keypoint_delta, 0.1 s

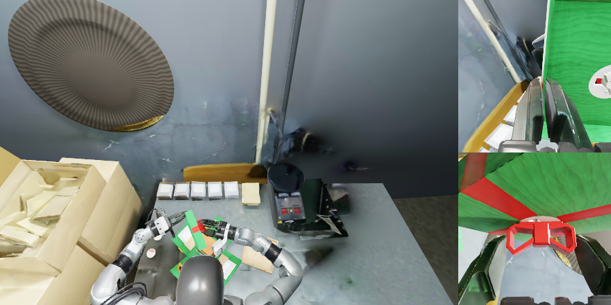R -94 811 333, -97 7 24, -4 -99 14, 62. L -162 783 371, 86 -2 51, 48 39 -79, 3. Camera 1071, 1 75 66, 100 -1 0

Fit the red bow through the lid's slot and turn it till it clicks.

R499517496492424511504504483 L502501500499499500504502493
